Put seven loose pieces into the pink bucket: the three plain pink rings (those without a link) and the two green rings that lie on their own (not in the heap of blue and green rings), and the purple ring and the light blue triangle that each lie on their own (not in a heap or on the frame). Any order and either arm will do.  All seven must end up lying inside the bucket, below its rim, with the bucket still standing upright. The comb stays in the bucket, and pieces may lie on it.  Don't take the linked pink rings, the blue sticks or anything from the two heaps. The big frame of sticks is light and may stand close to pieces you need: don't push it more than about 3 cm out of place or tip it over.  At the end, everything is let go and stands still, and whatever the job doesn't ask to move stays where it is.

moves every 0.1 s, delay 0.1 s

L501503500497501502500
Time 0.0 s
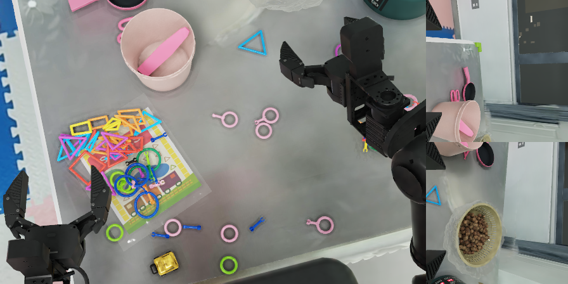C578 R541722349468558575592501539108e589716238 L437727295492527596600501507108e452699148

L501506499494501504500
L502508499489503508491e468495501
L504511498484505510491e459497506
L507511498483507511479
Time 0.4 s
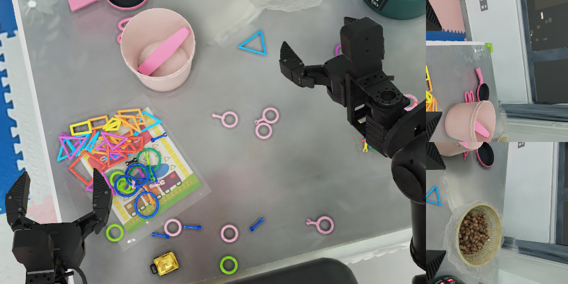C578 R541722349468558575592501539108e589716238 L438733293493543590599512502103e444699150

L505510498483507510483
L505510497483508510475
L506509497484509510482
L507508498486509508480
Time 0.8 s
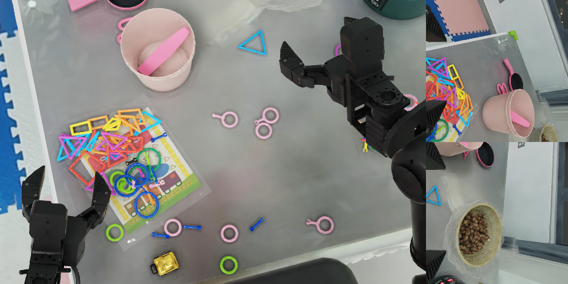C578 R541722349468558575592501539108e589716238 L440740290493565576596525486076e430702160

L506506498488508506487
L505504498491506505488
L504503499494505504493
L504502499495504502495
